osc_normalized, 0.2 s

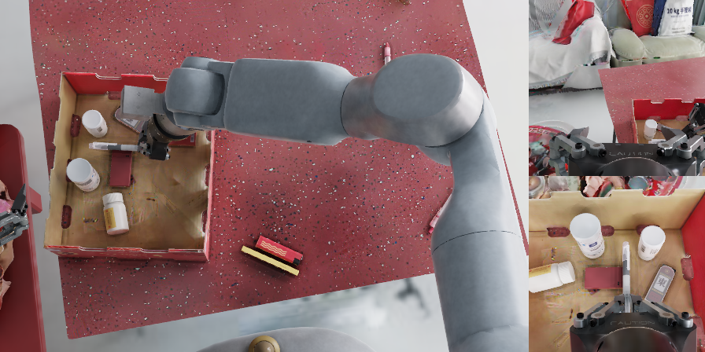R 504 142 33, 9 41 -91, 98 -22 0, 9. L 425 334 242, 80 -20 -56, -24 -97 0, 101. Camera 110 0 1279, 24 -4 -97, -18 -98 0

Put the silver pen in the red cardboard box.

[0.001, 0.001, -0.005, 0.000, 0.000, 0.000, 0.62, 0.000, 0.000, 0.000, 0.000, 0.000, 0.000, -1.00]
